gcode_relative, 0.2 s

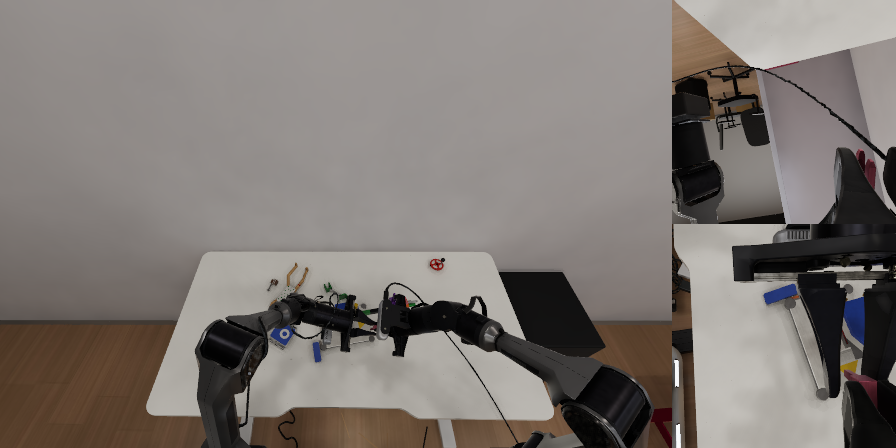R 273 -23 255, 22 55 -80, 97 -13 18, 9. L 283 -5 223, -4 -90 -44, 97 -14 20, 20. Camera -49 76 1019, 67 2 -75, 1 -100 -2

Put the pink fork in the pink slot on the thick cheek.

T1 G91 G1 X-9.4 Y-20.6 Z16.7 A0.0 B-1.4 C0.7 S0.0
T2 G91 G1 X-0.3 Y8.9 Z4.5
